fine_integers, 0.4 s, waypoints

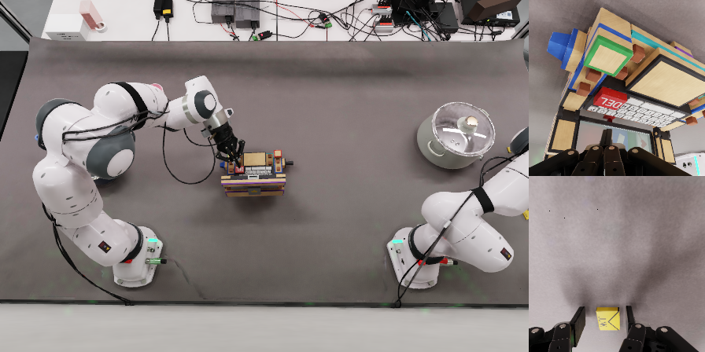R 412 -1037 13, -2 50 -86, -100 -4 -1, 47. L 294 142 110, -61 -38 -70, 53 -84 -1, 0. Camera -154 26 1214, 34 1 -94, 1 -100 -1
41175,-103693,1289,-19668,18851,5244,4705,29350,14246,10983,26038,7589,-11071,39

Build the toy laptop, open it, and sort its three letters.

40940,-103314,1189,-19815,18747,5408,4646,29248,14317,11021,26055,7592,-11112,0
